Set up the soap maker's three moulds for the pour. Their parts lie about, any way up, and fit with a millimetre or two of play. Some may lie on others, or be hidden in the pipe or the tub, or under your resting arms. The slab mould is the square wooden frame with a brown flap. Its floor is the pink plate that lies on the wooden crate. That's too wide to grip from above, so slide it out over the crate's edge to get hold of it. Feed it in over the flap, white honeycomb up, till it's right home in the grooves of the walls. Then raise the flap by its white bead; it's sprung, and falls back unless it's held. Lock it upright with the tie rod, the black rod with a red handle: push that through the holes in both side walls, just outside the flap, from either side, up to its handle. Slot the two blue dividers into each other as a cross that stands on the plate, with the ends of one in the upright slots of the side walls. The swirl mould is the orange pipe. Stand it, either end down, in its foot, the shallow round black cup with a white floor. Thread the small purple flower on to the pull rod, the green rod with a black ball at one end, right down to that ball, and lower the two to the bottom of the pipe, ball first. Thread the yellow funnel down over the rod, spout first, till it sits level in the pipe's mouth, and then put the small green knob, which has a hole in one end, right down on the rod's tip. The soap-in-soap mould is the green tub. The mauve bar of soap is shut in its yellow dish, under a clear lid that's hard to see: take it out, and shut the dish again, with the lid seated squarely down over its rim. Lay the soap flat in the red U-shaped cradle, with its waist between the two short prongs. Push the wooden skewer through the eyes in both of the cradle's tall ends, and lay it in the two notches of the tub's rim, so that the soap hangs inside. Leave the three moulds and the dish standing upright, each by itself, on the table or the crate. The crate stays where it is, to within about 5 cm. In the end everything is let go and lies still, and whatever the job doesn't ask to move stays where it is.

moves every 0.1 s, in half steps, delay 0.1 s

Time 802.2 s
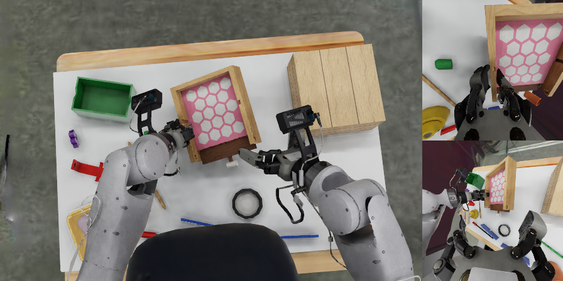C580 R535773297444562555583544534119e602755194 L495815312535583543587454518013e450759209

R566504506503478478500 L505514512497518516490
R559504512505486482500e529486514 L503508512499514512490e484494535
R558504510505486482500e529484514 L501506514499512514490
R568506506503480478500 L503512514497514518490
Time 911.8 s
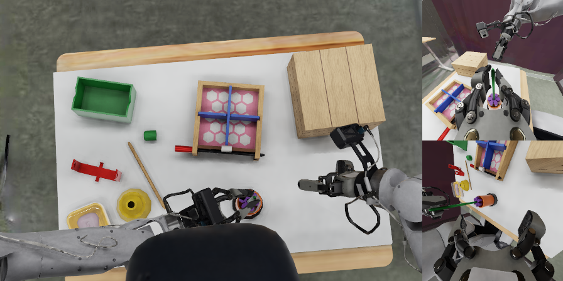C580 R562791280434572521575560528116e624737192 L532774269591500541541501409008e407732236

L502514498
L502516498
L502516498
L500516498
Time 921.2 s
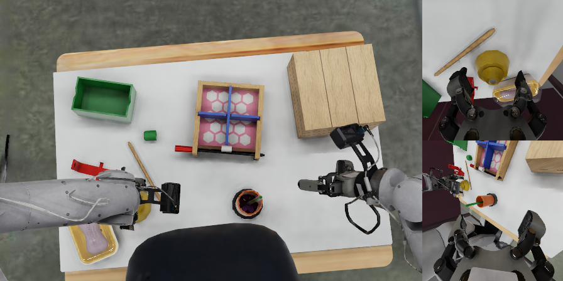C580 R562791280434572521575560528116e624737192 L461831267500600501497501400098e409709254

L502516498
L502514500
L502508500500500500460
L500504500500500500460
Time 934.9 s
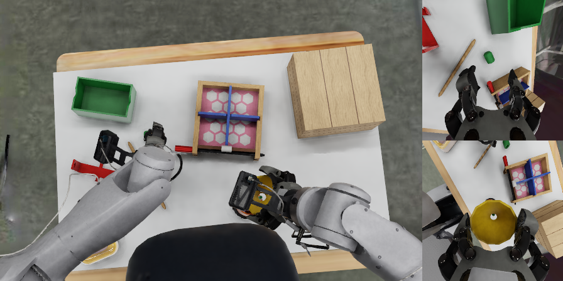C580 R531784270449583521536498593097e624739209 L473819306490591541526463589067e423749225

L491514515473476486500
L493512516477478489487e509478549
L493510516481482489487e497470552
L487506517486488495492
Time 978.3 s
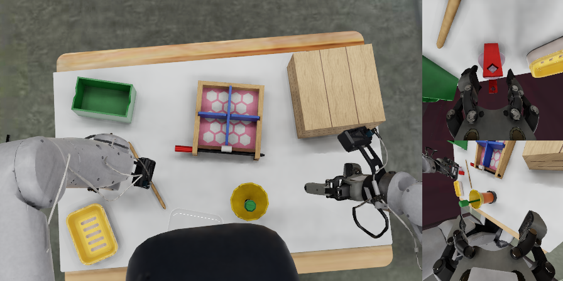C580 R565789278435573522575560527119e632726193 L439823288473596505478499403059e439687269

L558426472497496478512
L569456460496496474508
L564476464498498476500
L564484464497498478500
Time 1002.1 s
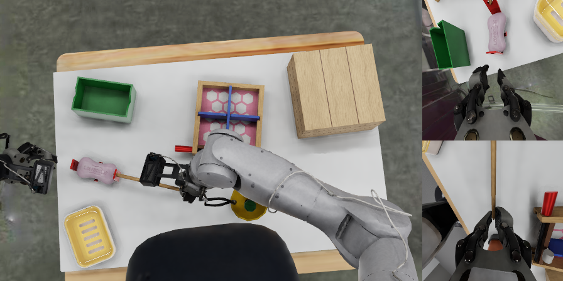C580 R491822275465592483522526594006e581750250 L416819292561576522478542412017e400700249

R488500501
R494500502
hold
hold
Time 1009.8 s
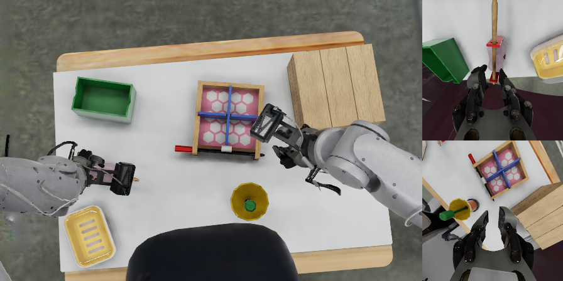C580 R544784297455587522554506584021e631719233 L438818288507596525478526406024e417679262

R534490504504504500500
R528492504
R522494501500502500500
R518496503
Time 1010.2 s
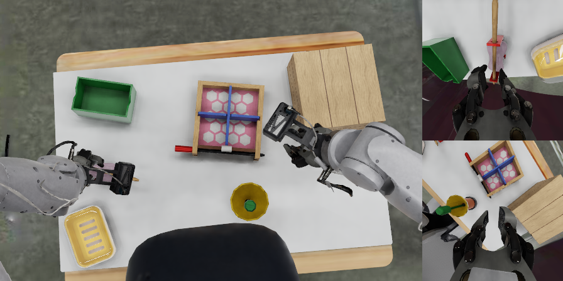C580 R549782297456586524555505583021e634716231 L438818288507596525478526406024e417679262

R516496503502502500500
R516496503
R516496501500504500500
R514496501
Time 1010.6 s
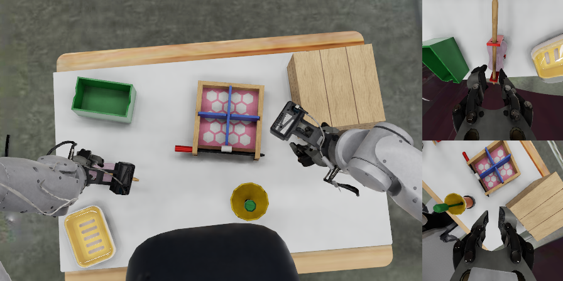C580 R552782298456586526556504583021e635714229 L438818288507596525478526406024e417679262

R510498501
R504500500
hold
hold
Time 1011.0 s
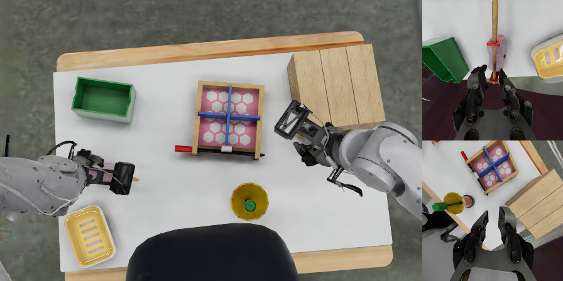C580 R553781298456586526557504582021e636712228 L438818288507596525478526406024e417679262

hold
L504512502
L506520502500502500500
L510522501
L510518501502504500500
L510514501
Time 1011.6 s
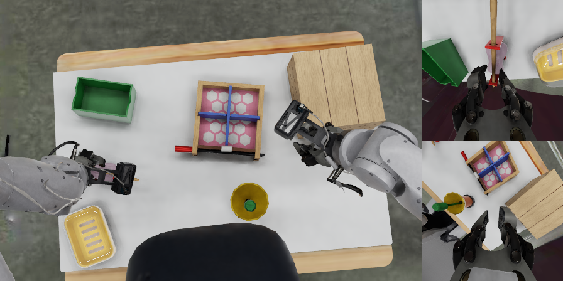C580 R553781298456586526557504582021e636713228 L439821288506596525477526406024e418682263

L508514501
L506514502
L504514502
L504512502
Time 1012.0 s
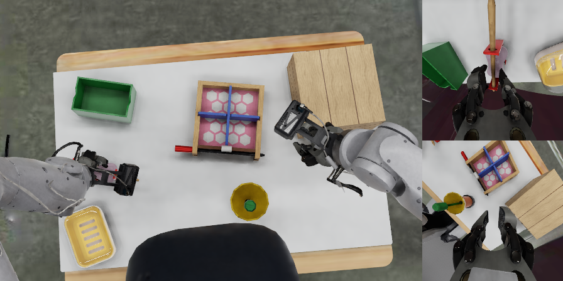C580 R553781298456586526557505582021e636713228 L439824288506596526476527407024e419685264

L506506502500500498476
L506502500500500498476
L504500500500500498488
L504500500500500498494
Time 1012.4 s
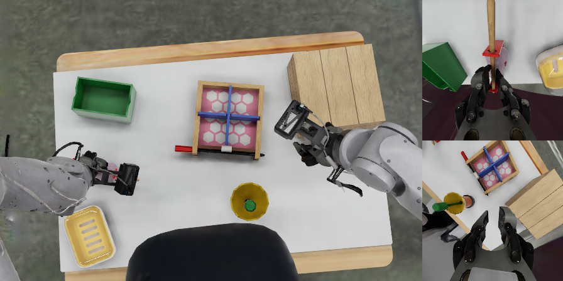C580 R553781298456586526557505582021e636713228 L439825289507596526476527407008e419686264

L504500500500500500494
L504500500500500500494
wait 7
L498472500
L496444498
L496422526
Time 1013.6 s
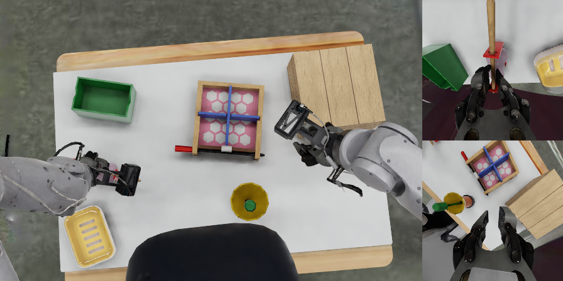C580 R553781298456586526557505582021e636713228 L440822288507596525476526407008e419683263

L499414550500496500494
L503414574
L507420581504496498494
L505440582504494500494
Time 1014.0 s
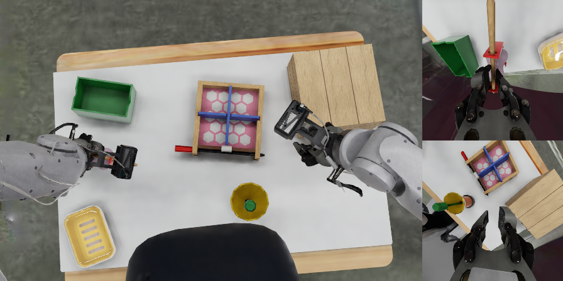C580 R553781298456586526557505582021e636713228 L440806297506597524478525406008e419670261

L505456578
L506468568502496500494
L505486572
L505502574502496500494
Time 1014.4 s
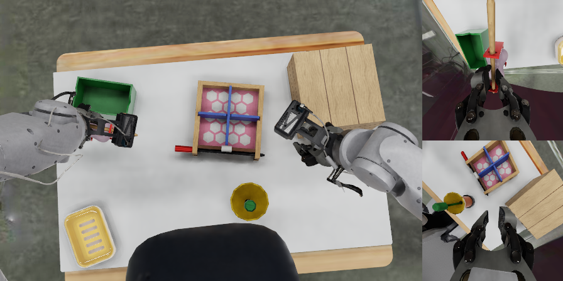C580 R553781298456586526557505582021e636713228 L442798313505597525481525405008e422668262

L504510564502494500494
L504506538
L502508530
L502512530
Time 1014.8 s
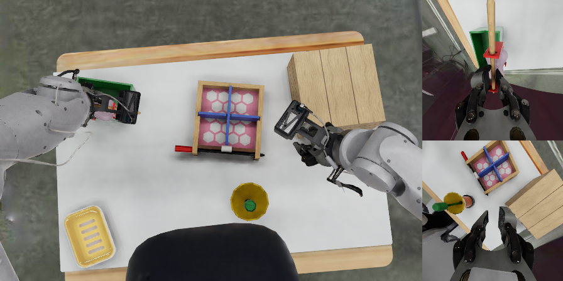C580 R553781298456586526557505582021e636713228 L442800322504597526484526405008e425672264

L502512532500498500494
L502510526
L501506522
L501506518
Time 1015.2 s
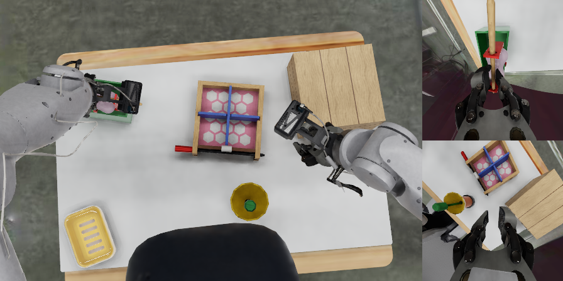C580 R553781298456586526557505582021e636713228 L442802327504597525484526405008e427677266

L501504516502498498494
L501504514
L499504516
L499504516
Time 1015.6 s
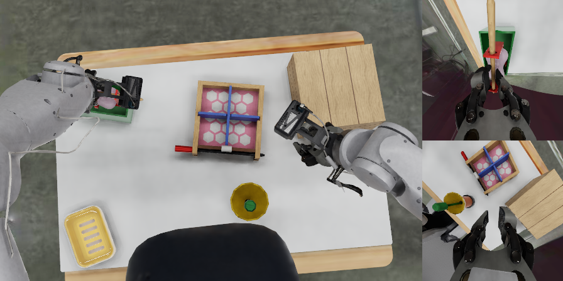C580 R553781298456586526557505582021e636713228 L443803330504597526485526405008e428679267

L501502510
hold
hold
L498498502
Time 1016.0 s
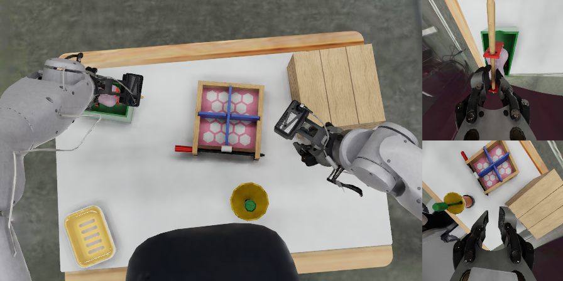C580 R553781298456586526557505582021e636713228 L443804331505596526485526405008e429681267

L498498502
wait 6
L500512500
L500526500
L502544498
L502550496
L502534496
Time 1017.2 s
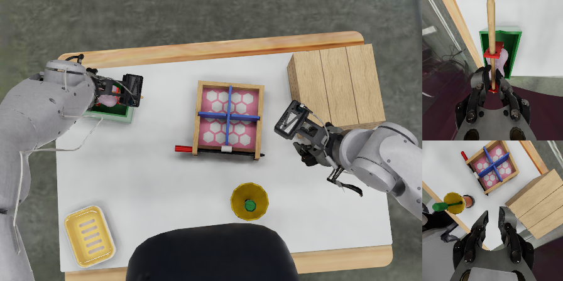C580 R553781298456586526557505582021e636713228 L442809332504596526486527405008e429685268

L504530496
L504530500
L504532496
L504526496
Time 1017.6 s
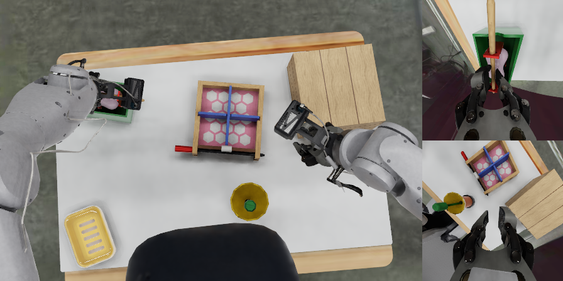C580 R553781298456586526557505582021e636713228 L442815332504596526486527405008e431691268

L504520498
L506518498
L506516498
L506514498
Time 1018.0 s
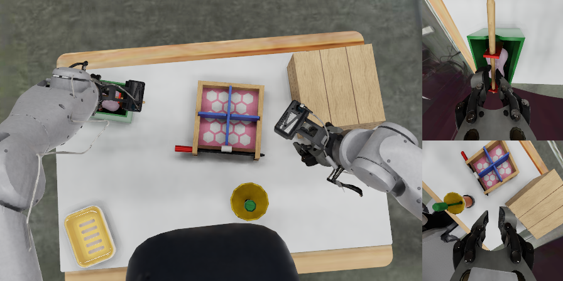C580 R553781298456586526557505582021e636713228 L442819332504596526486527405008e431694268

L504516498
L504514498
L506508498
L506502500
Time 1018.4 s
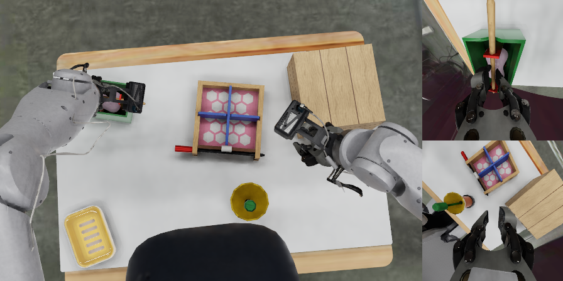C580 R553781298456586526557505582021e636713228 L442821331504596526486526405008e432697268

L506502500
L504502498
L506502496
L504502496
L504502498
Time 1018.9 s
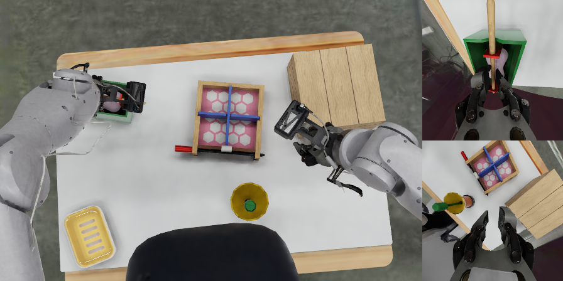C580 R553781298456586526557505582021e636713228 L442822332505596526485527405008e432697268

hold
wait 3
L500500500500498500518
L498500500500498500518
L496462494500500500513
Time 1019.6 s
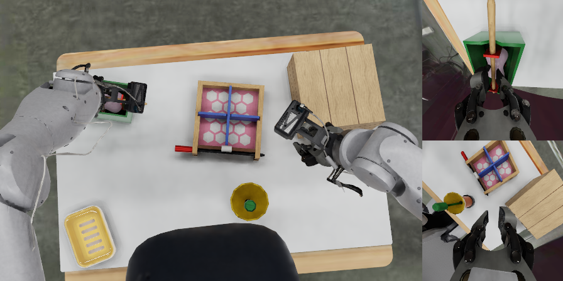C580 R553781298456586526557505582021e636713228 L443822331505596526486526405017e432695268

L493424486
L471412484
L451424477
L438434468
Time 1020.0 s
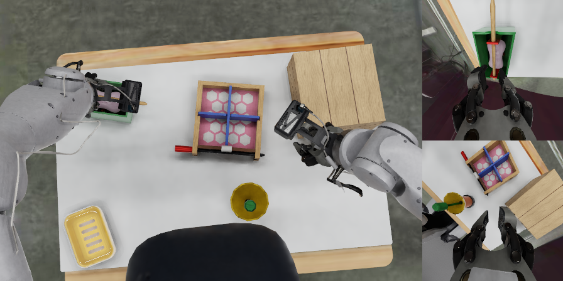C580 R553781298456586526557505582021e636713228 L440809329505596526485527405024e427683266

L436436468
L434438468
L434440468
L461464480
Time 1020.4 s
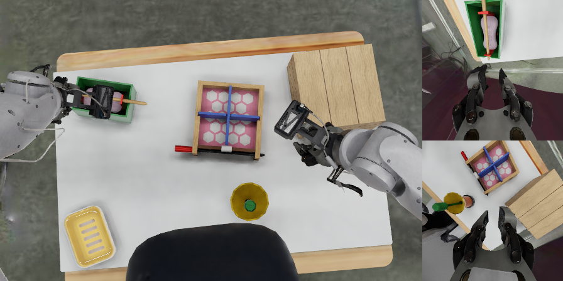C580 R553781298456586526557505582021e636713228 L427796322505596526485527405024e418671261

L487488491
L500500494
L498502496
hold
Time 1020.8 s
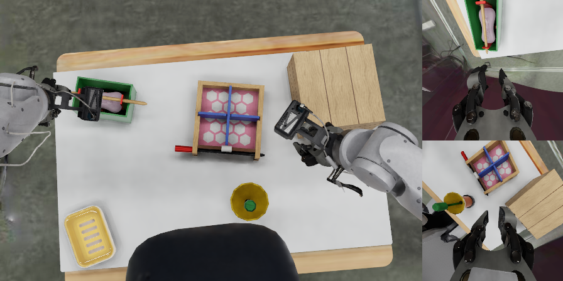C580 R553781298456586526557505582021e636713228 L424793321505596526486527405024e416667259

hold
hold
hold
hold
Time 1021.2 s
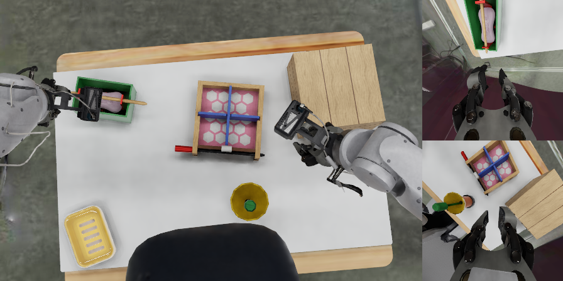C580 R553781298456586526557505582021e636713228 L424793321505596526486527405024e416667259

hold
hold
hold
hold
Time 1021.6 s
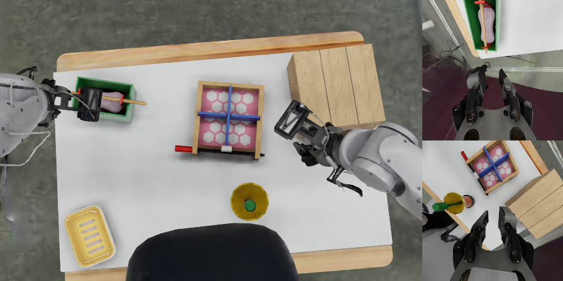C580 R553781298456586526557505582021e636713228 L424793321505596526486526405024e416667259

hold
hold
hold
hold
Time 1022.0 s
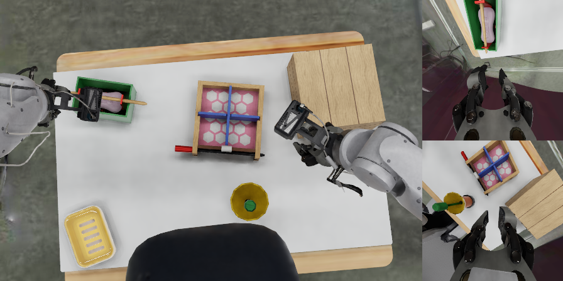C580 R553781298456586526557505582021e636713228 L424793321505596526486527405024e416667259

done
